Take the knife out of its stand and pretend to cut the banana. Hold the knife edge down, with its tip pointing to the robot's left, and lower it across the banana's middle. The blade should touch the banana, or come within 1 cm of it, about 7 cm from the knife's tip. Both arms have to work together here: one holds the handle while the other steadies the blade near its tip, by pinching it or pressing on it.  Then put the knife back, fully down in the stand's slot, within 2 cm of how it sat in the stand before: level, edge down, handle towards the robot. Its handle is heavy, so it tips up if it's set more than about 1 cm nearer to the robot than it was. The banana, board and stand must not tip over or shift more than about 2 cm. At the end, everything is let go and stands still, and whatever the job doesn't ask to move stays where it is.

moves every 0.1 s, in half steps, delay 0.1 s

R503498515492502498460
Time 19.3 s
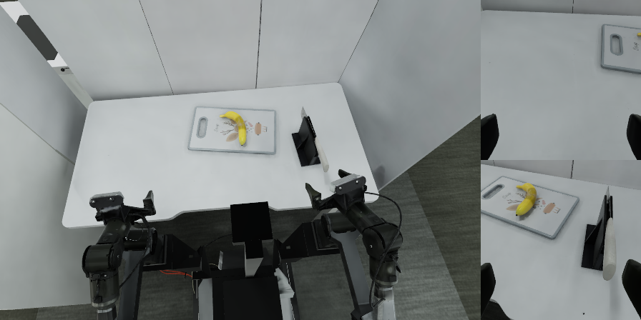C562 R553671323467546582592497539100 L415677313491556583599496513100

R504496531484506497460
R509496555476510495470
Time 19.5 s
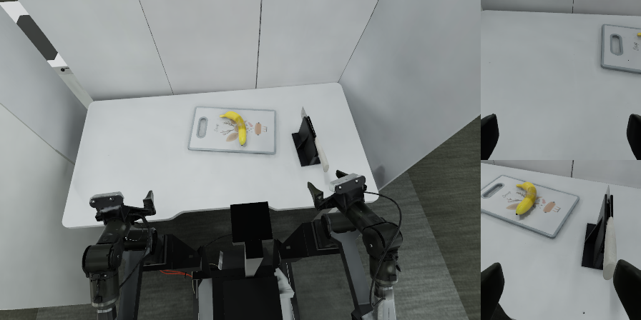C562 R553672324467549581592498539076 L415677313491556583599496513100

R514494572473514495490
R520500586471514494500
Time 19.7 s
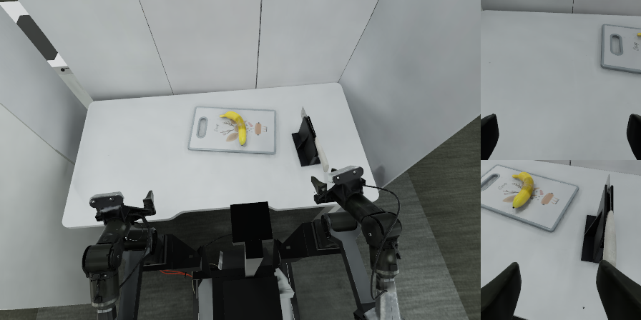C562 R554672328469556577593500537057 L415677313491556583599496513100

R523506590471514492500
R523508580475514495500
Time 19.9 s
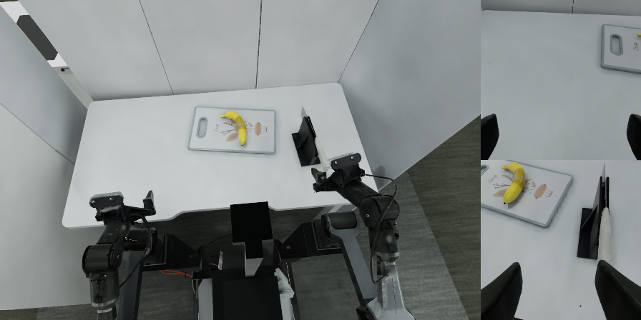C562 R555673334473564572594502533056 L415677313491556583599496513100

R524516576476512495500
R525522576476512497500
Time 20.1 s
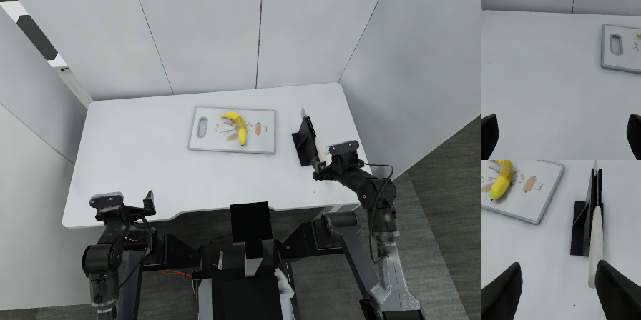C562 R557674340477570567596503529056 L415677313491556583599496513100

R523526578476510497500
R523528570478510498500
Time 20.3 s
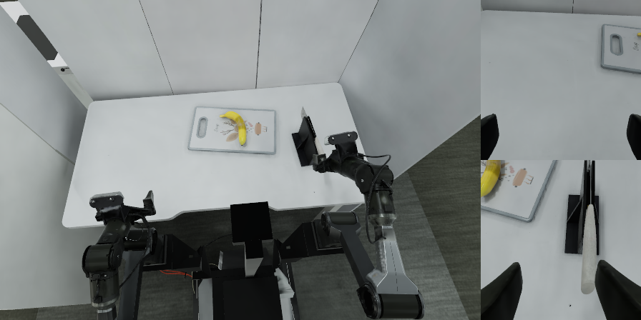C562 R558677346480576562596504526056 L415677313491556583599496513100

R523528560482508498500
R523524549486508497500
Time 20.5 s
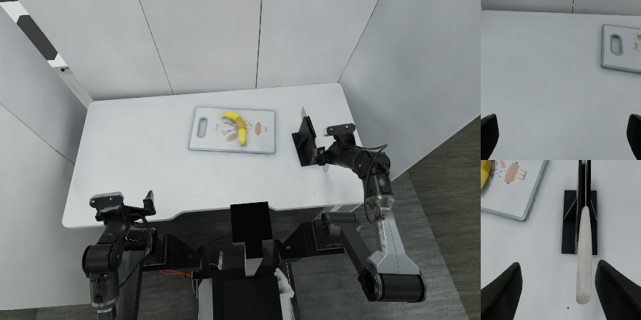C562 R560679351481580557597506524056 L415677313491556583599496513100

R520520543490506498500
R516512532495504497500
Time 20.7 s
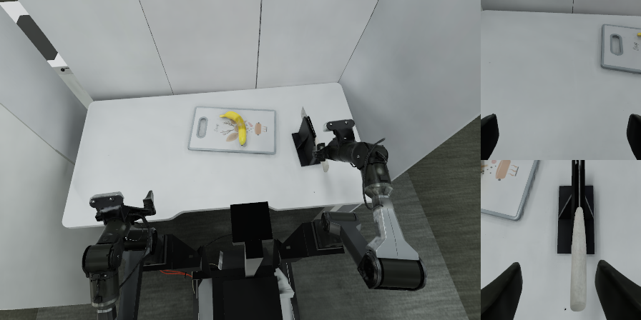C562 R561682354482583553597507522056 L415677313491556583599496513100

R515510527495504497500
R514510523
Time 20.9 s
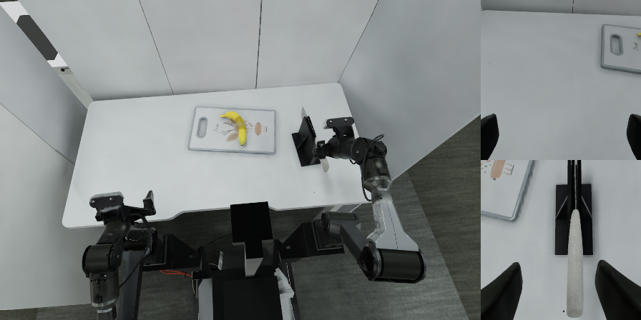C562 R562683356483584552598507521056 L415677313491556583599496513100

R514510523496504497500
R514510523496504497500
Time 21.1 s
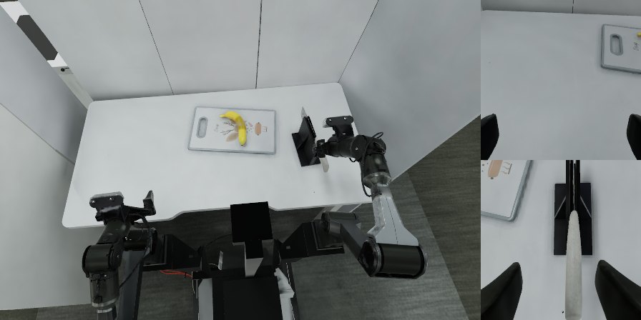C562 R562684357483585550598508520056 L415677313491556583599496513100

R514510521496504497500
R514510521496504499500
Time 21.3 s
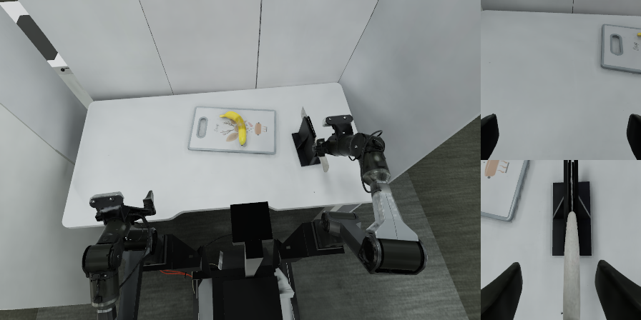C562 R562685358483585549598508520056 L415677313491556583599496513100

R515508519
R511504516
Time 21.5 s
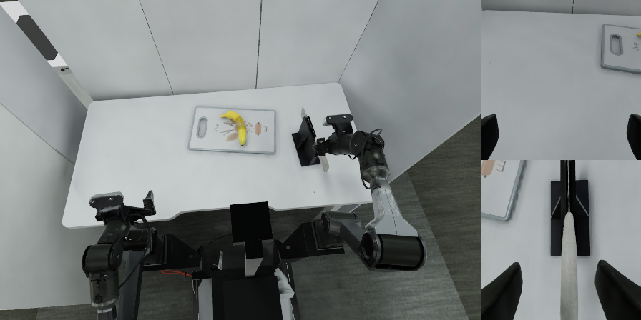C562 R563686359484586548598508519056 L415677313491556583599496513100

R508500512
R504498511
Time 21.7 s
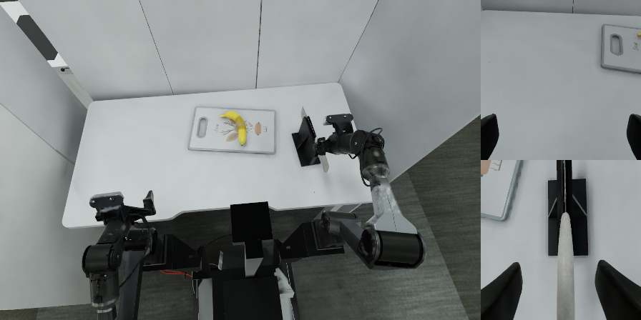C562 R564687360484587547598508518056 L415677313491556583599496513100

R504498511
R504496509
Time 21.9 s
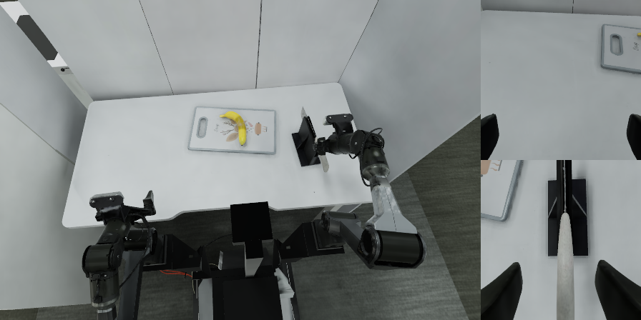C562 R564687360484587548598508518056 L415677313491556583599496513100

R505498507
R503498505
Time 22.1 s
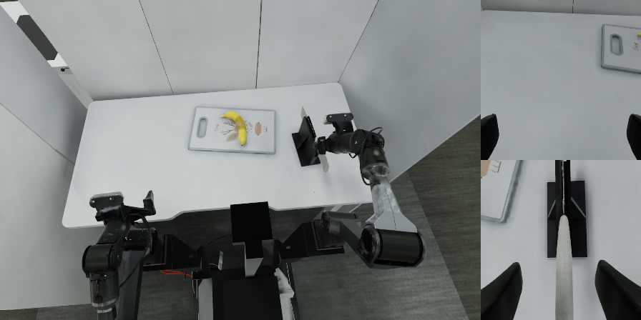C562 R564687361485586548598507518056 L415677313491556583599496513100

hold
hold
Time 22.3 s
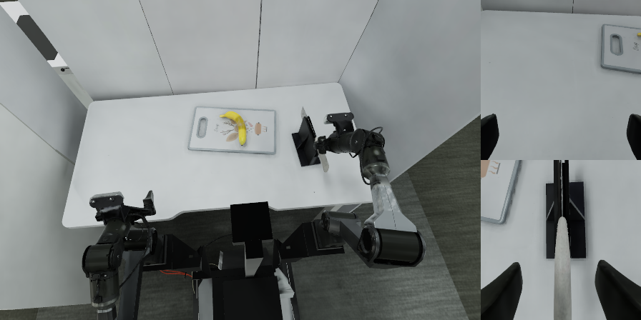C562 R564686361485586548598507518056 L415677313491556583599496513100

hold
hold
R500524498500500500481
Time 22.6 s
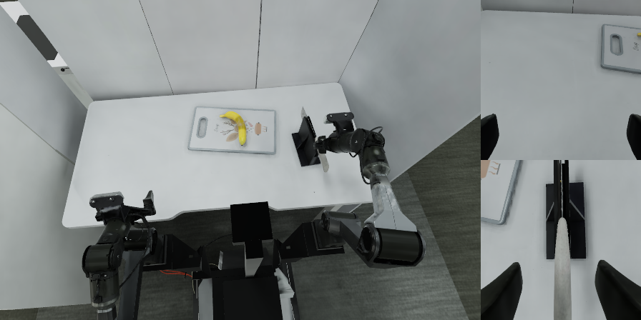C562 R564686361485586548598507518056 L415677313491556583599496513100

R498546498502502500481
R499546496500502500491
